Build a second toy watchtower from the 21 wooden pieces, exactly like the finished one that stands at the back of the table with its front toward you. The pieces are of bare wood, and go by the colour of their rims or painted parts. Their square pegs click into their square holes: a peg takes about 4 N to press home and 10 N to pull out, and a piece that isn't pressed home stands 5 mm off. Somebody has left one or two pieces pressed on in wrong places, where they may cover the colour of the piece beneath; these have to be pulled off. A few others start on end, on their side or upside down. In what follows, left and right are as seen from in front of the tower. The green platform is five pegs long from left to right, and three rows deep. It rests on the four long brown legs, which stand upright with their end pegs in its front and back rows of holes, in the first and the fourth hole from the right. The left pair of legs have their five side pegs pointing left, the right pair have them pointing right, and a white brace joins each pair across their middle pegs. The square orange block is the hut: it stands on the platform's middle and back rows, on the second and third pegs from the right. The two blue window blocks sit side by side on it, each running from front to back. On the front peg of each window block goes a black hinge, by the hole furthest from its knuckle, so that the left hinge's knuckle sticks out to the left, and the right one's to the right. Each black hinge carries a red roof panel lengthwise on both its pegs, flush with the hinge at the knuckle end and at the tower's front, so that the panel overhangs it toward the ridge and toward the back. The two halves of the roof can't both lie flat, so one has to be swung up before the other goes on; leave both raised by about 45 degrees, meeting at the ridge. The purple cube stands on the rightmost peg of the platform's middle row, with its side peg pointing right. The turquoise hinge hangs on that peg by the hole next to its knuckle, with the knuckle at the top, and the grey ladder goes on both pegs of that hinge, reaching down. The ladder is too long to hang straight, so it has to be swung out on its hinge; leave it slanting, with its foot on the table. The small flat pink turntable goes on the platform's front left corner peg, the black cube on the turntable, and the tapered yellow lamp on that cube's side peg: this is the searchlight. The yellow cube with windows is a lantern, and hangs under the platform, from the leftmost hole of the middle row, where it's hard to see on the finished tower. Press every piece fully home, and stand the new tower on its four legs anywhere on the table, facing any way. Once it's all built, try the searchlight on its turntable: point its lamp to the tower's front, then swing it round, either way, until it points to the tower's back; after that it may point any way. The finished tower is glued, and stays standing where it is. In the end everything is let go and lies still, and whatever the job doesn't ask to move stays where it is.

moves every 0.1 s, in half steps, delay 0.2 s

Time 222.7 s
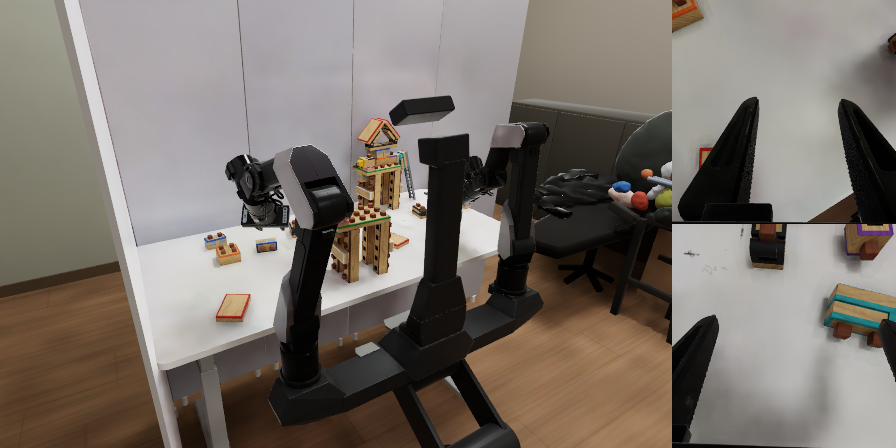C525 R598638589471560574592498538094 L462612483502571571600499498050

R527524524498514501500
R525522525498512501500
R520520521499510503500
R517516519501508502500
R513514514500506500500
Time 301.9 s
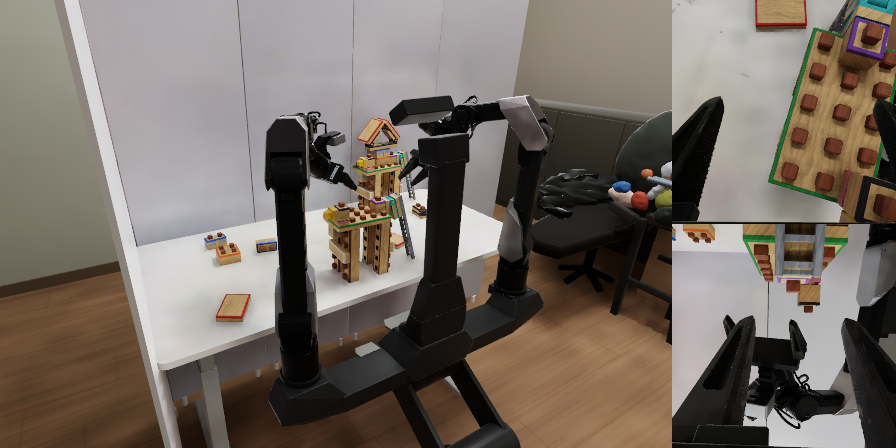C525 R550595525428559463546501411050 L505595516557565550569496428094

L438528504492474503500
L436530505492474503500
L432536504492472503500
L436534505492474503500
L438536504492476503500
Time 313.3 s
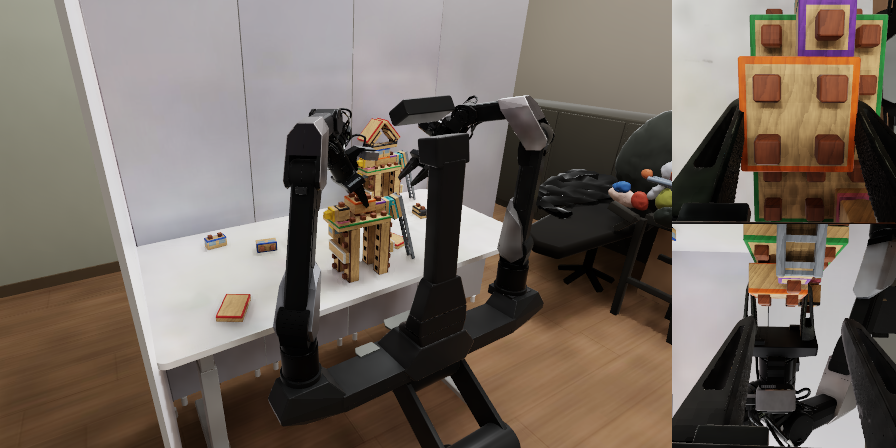C525 R550596525428559463546501411050 L519606514545586523544501410063

L498504501
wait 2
L494520496493498504490
L489538493488498508490
L488546489484498510490
L487552486482498510490
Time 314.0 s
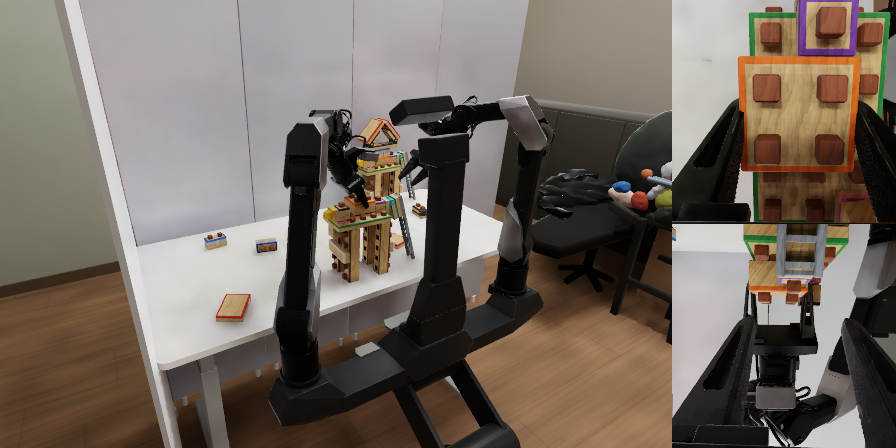C525 R550596525428559463546501411050 L519607514545586523544500410063

L485562482477498512490
L482572479473498513490
L479578475470498517490
L478584472466498518490
L478576474470498517490
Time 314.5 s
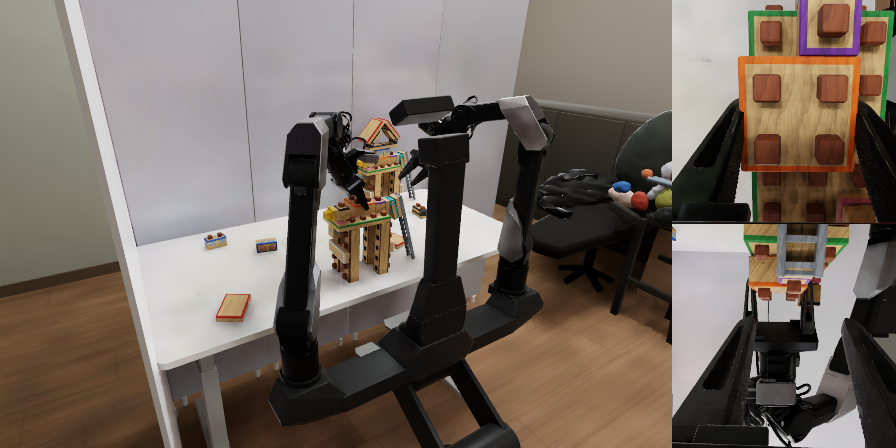C525 R550596525428559463546501411050 L519609514545586523544500410063

L480574473470498517490
L485550482479498512490
L492528490489500506490
L499508496496500501490
L504488501503502497490
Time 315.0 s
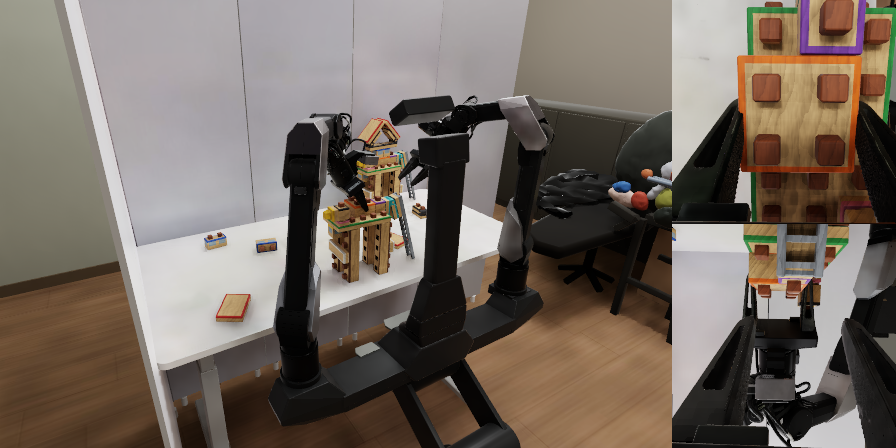C525 R550596525428559463546501411050 L519609514545586523545500410063

L504488501
L502490499
L500494500
L500494500
L502494499
L502494499
L500494500
L500496500
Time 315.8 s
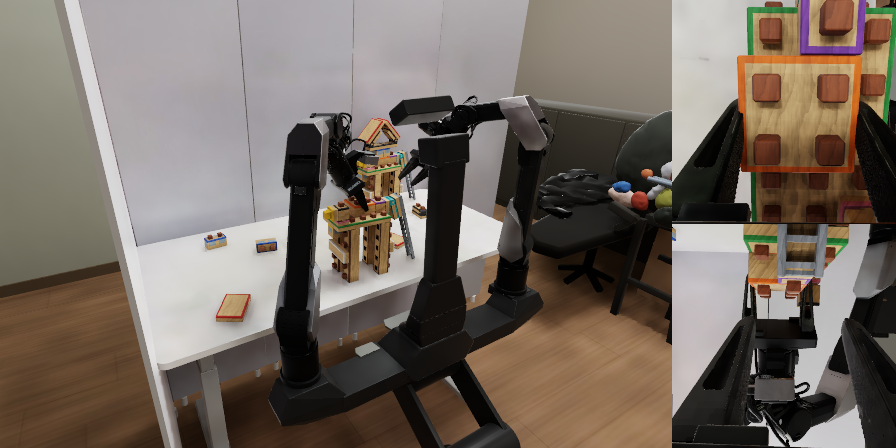C525 R550596525428559463546501411050 L519609514545587522544500410063

L502496499
L502496499
L502496499
L500496500
L500496500
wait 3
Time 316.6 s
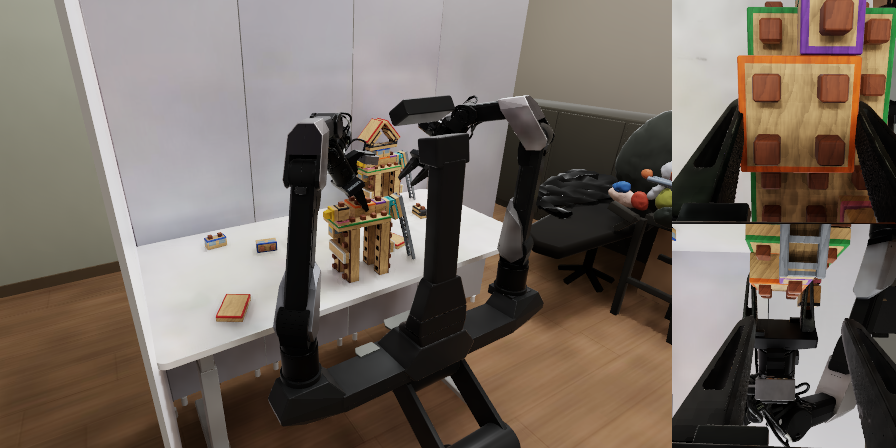C525 R550596525428559463546501411050 L519609513545587521544499410063

L500500500
L500504500
L500504500503500501521
L501502502501500502521
L499504503501498502518
L496514501
L496520499495498504500
L497516499495500504500
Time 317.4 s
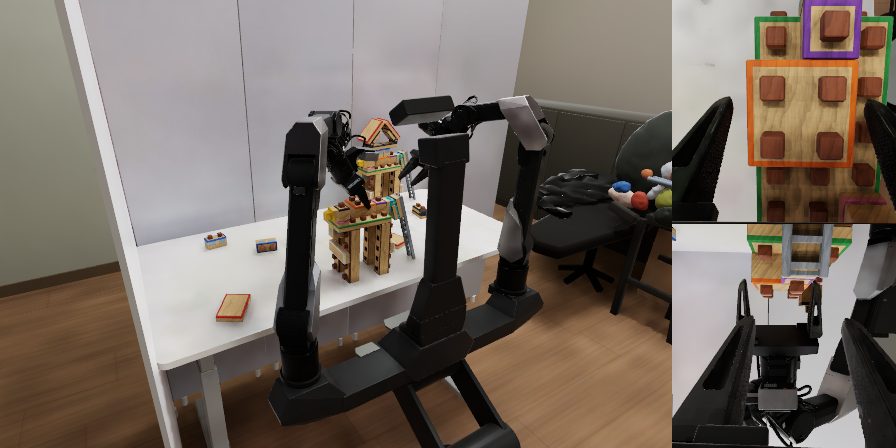C525 R550596525428559463546501411050 L519607514547585525544502410082

L498510501
L498506501
hold
L490470495
L478440491
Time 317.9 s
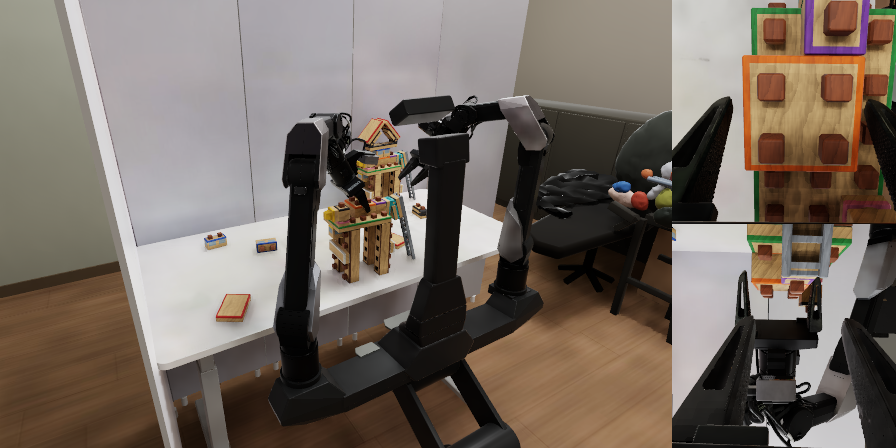C525 R550596525428559463546501411050 L519609514545586523544500410082

L458440502504490499513
L441454514506480498513
L430482518504472499507
L426496525504468499500
L441506518500474500500
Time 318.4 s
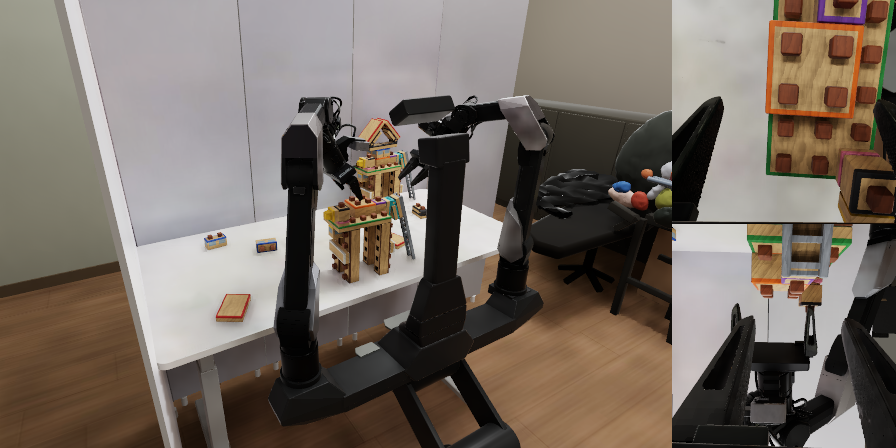C525 R550596525428559463546501411050 L511599513543586527551502414094

L440512516500474500500
L435518520502472499500
L437520515502474499500
L439524514502474499500
L436528516502472499500
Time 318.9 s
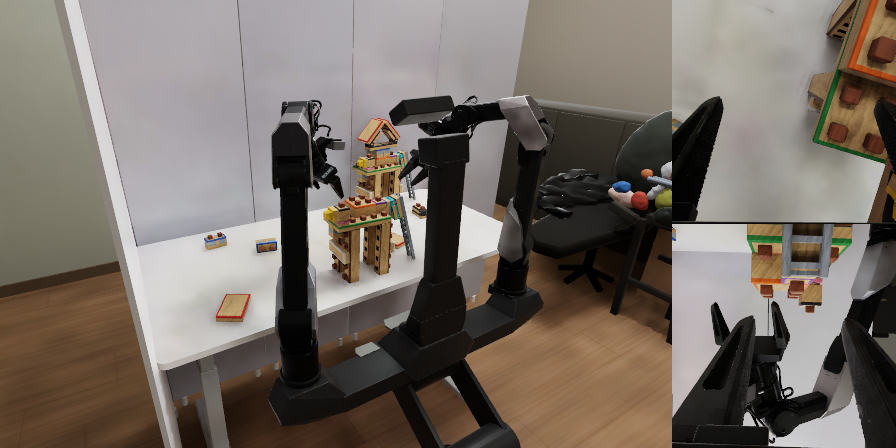C525 R550596525428559463546501411050 L496601519536585538569503428094

L437528515499474498500
L437530515499474498500
L434530518502472499500
L439530514500474500500
L439528514500474500500
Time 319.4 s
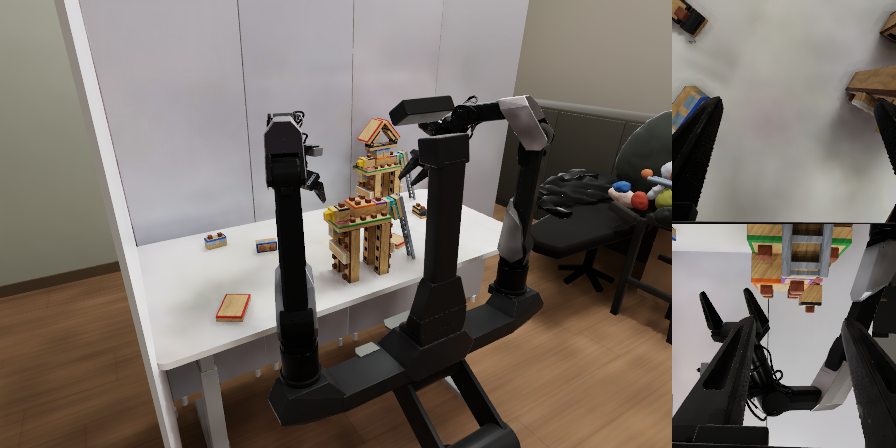C525 R550596525428559463546501411050 L482607524528584547583503445094

L434530518502472499500
L437530515500476500500
L439534514499476498500
L436536518501472497500
L437536515499474498500
